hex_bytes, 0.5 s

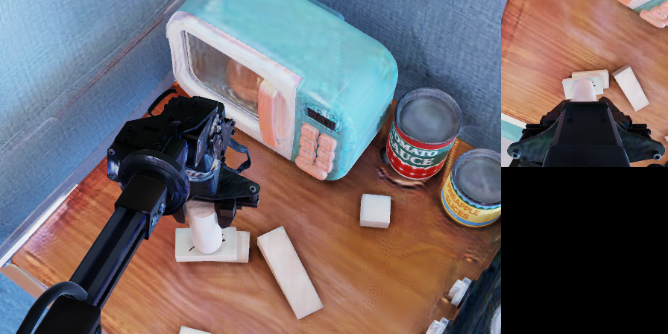R -43 672 304, 1 100 1, 99 -1 -14, 30. Camera 778, 0 89 46, 100 0 0

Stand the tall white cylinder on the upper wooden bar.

8087FF8057FF82B7FC000
